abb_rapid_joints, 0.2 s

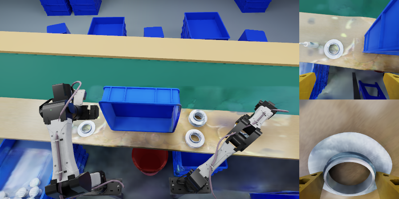R joints -52 148 135 -79 0 1, 304 -616 16, -1 2 -100, -80 -61 0, 68. L joints 13 77 98 -83 6 11, 278 281 304, 48 1 -88, 2 -100 0, 94. Camera -116 -24 974, 57 -1 -82, -2 -100 -1
T_ROB_R: MoveAbsJ [-51.8,148.3,135.3,-78.6,0.3,1.0], vmax, fine, tool0;
T_ROB_R: g_MoveTo 67.5;
T_ROB_L: MoveAbsJ [13.4,77.0,97.8,-82.8,6.0,11.1], vmax, fine, tool0;
T_ROB_L: g_MoveTo 94.0;

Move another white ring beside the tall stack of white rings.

T_ROB_R: MoveAbsJ [-51.8,148.1,135.8,-79.2,0.3,1.1], vmax, fine, tool0;
T_ROB_R: g_MoveTo 65.4;
